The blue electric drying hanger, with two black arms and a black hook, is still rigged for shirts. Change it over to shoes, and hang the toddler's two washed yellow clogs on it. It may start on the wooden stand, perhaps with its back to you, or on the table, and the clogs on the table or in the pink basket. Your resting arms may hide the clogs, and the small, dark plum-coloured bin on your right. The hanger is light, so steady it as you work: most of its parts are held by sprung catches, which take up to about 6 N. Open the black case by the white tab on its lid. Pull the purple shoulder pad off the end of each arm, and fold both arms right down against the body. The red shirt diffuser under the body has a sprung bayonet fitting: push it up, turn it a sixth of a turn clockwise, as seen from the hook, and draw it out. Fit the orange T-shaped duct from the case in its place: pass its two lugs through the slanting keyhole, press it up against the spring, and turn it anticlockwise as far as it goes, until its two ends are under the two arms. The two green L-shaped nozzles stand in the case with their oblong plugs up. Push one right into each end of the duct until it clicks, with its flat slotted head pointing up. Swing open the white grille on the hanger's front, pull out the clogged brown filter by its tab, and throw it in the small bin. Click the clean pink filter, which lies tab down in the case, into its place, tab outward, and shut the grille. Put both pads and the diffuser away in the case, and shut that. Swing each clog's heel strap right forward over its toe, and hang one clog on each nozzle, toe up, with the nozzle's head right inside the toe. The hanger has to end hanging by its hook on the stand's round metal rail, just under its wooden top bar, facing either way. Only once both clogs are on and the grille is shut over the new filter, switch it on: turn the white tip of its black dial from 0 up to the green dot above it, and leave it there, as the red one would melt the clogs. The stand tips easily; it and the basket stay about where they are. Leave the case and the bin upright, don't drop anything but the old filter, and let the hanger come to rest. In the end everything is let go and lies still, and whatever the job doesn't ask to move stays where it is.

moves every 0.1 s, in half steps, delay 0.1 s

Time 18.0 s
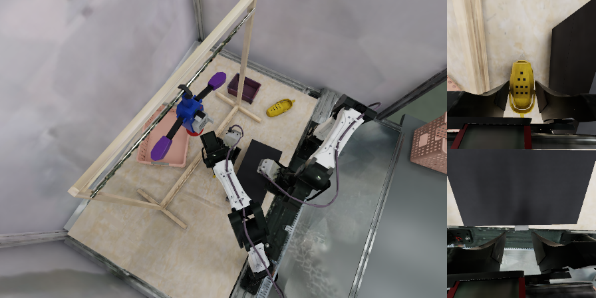C572 R545722288453586520543502590063 L497745321526587543588497452062

L474532519501492518490
L473520524503492518490
L471514524503492520490
L473510524503492520490
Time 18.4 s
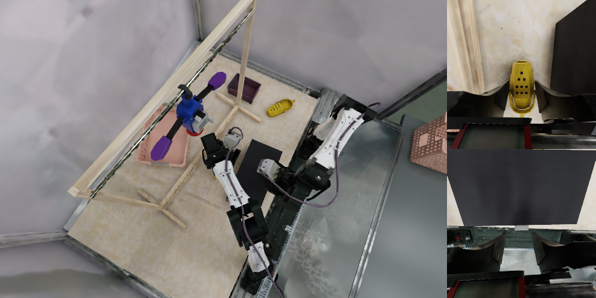C572 R545722288453586520543502590063 L497748320527587542588496452062

L473510524503492518490
L475510521503492518490
L475510521503492518490
L475510521503492518515
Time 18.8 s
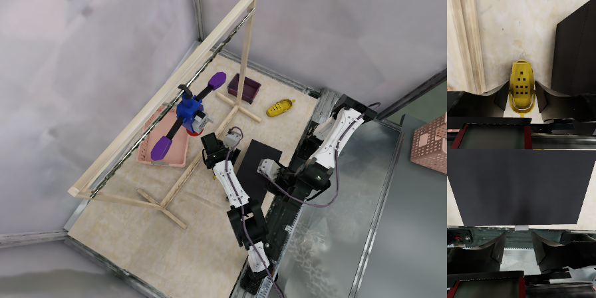C572 R545722288453586520543502590063 L497748321526587542588497452062

L474510519503494518515
L474510519503494518514
L474508519503494518500
L476506519503494518500
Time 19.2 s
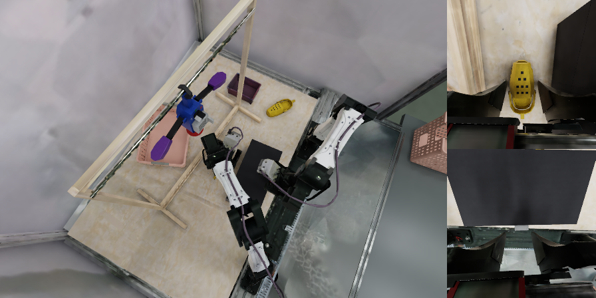C572 R545722288453586520543502590063 L497748321526587543588497453075

L476506519503494518500
L476506519501494518500
L475500521503494518500
L473494524505494517500
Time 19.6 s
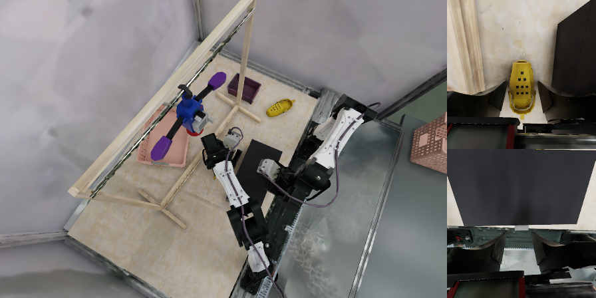C572 R545722288453586520543502590063 L497749321526587543588497453075

L473494524505494517500
L473496524505494517500
L473496524505494517500
L473496524505494517500
L473496524505494517500
L473496524505494517500
L475496521504494515500
L480496518504496514500
L485496514503496510500
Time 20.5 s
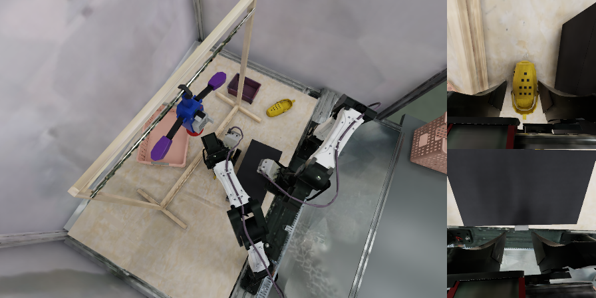C572 R545722288453586520543502590063 L495749322522587544588501453075

L487496512502496508500
L488496509502496506500
L488496509502496506500
L488496509502496506500
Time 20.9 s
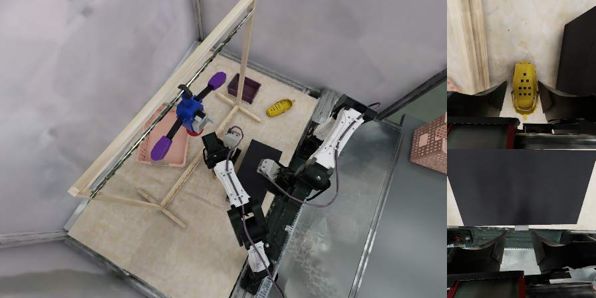C572 R545722288453586520543502590063 L495749322521587544589502454075

L488496509502496506500
L488496509500496506500
L488496509500498506500
L489496507
L494498502
L496500499
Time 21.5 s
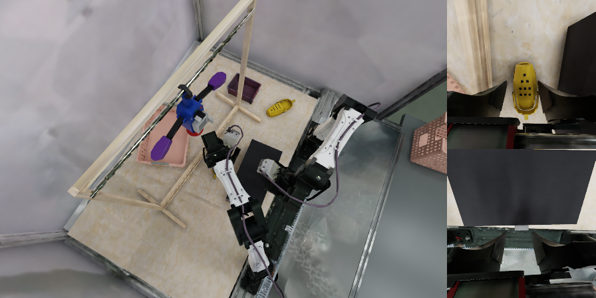C572 R545722288453586520543502590063 L494748323520587545589503454075

L496500499
L496500501
L496500499
L496500499
L496500499
L496500499
L496500499
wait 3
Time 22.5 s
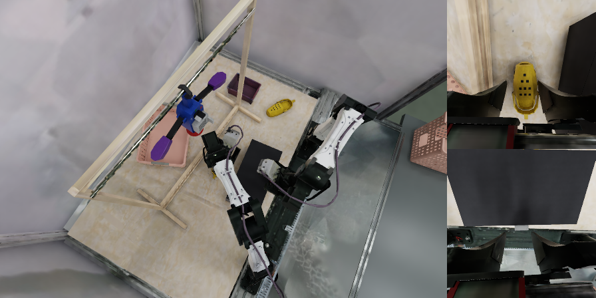C572 R545722288453586520543502590063 L494748323519588545589504454075

hold
hold
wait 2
L500486500500498500500
L498472501
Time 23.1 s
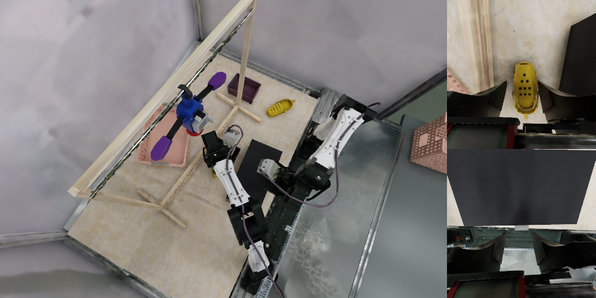C572 R545722288453586520543502590063 L493748324518588545589505455075

L498444501502500499500
L499422498505502496500
L487418491517508493500
L472418483528512490500
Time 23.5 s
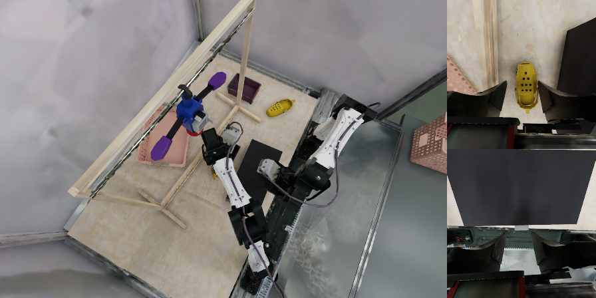C572 R545722288453586520543502590063 L493743325518587545589505454075

L449414466556520491500
L423408453576524492500
L417402438592526502500
L420390443603528511500
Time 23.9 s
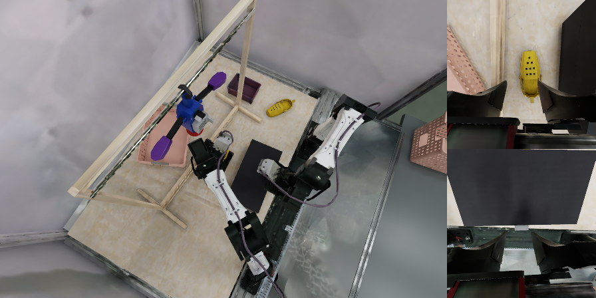C572 R545722288453586520543502590063 L484736317524578558588509453075

L448388431601526522500
L468384420597522528500
L495388406579506522474
L516392398561492517474
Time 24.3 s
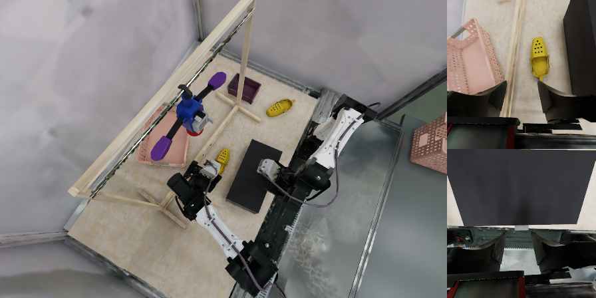C572 R545722288453586520543502590063 L473726300521549585585533460069

R501510502503500503500 L544414409528468497481
R501518504505500505500 L563436421501448473500
R502534506506502509500 L571448439482428455500
R503548510508502514500 L568462446468412442500
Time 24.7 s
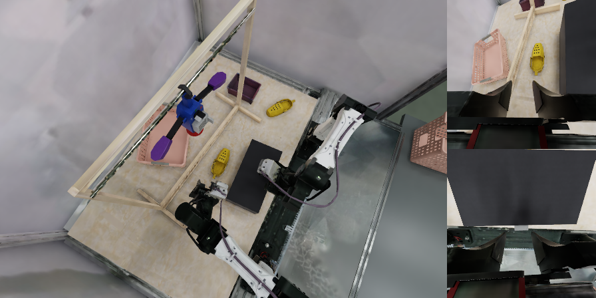C572 R545723289453586522542500591063 L480711288505540592591535480050

R501560510509502516500 L571476435463400433500
R496562507508502521500 L567482418461388432500
R490546503503504520500 L553466398468380444500
R487534499501504518500 L548454385476378457500
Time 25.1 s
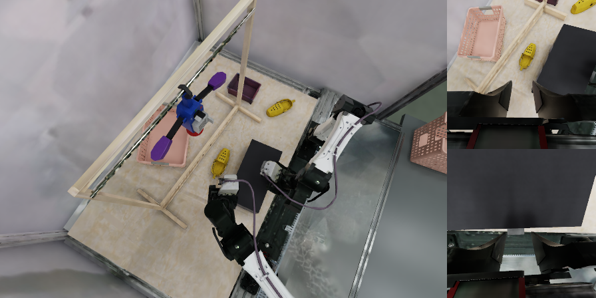C572 R548732291449582526542497591063 L495704281483556581599509515050

R486520495498504515500 L530456382486388471500
R489514497499504511500 L514460384493400481500
R492510500500502508500 L495476404495420489500
R494510502502502506500 L488484425496438495500
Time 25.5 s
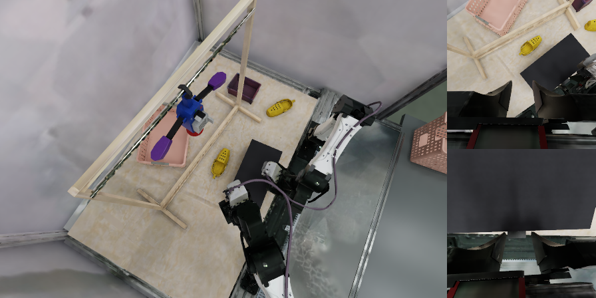C572 R546733291446580525543500590063 L503696268459563566585500553050

R497510503 L482492451499458498500
R497510505 L486496471501472502500
R497510505 L487494483503482503500
R497510505 L489490491505488503500
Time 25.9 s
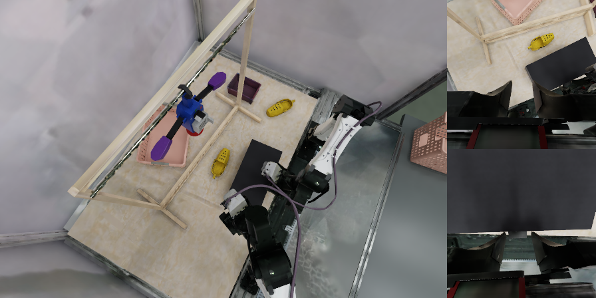C572 R546733290446580525543500590063 L502696262451566557576500565050

R497508503 L490494494505492503500
R497504503 L491496498505494503500
R499504502 L492496500505496503500
R499504502 L492496500505496503500
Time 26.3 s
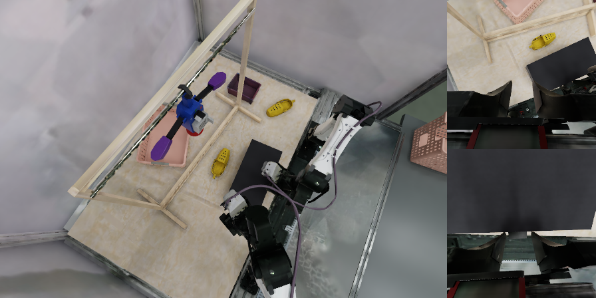C572 R546733291445580526543500590063 L502696262451567556575500566050

R498506501 L491496498505494503500
R498506501 L492496500505496503500
R498506501 L492496500505496503500
R498506501 L492496500505496503500
R498506501 L492496500505496503500
R499506502 L492496500505496503500
R499506502 L492496500505496503500
R499506502 L494496500505496503500
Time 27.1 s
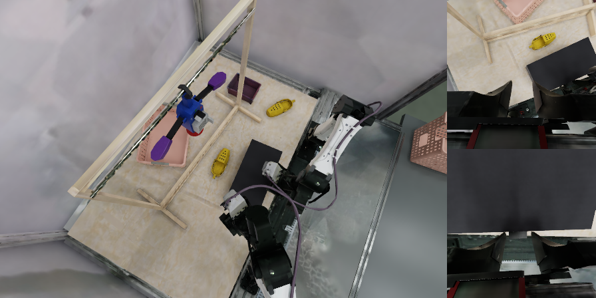C572 R546733290444579526543501590063 L502696262451567556575500566050

R501506502 L494496500505496503500
R501506502 L494496500505496503500
R501506502 L492496500505496503500
R501512504501500498500 L492496502505496503500
R504516505503498495500 L492498502503496503500
R504514505 L492498502
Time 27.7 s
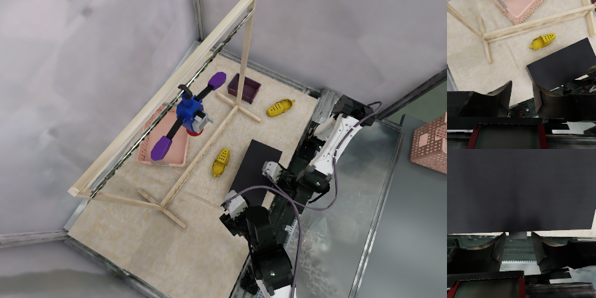C572 R546733291444579526543501590063 L502696262451566557575500566050

R503510503 L492498502
R501508502 L494498502
R502508501 L494498502
R502508501501500496495 L494498502
R502508501501500496495 L492498502
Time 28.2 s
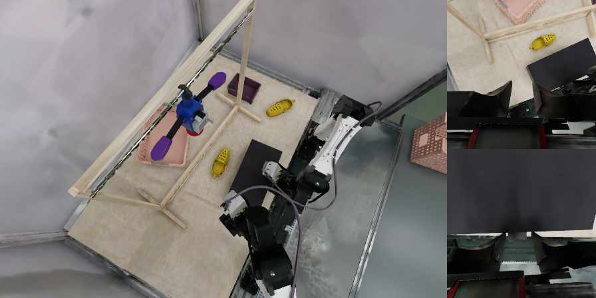C572 R546734291444579526543501590062 L502696262450566556575501566050

R502508501501500496494 L492498502
R502508501501498496494 L495500504
R502508501501498496495 L495500504
R502508501501498496494 L497498503
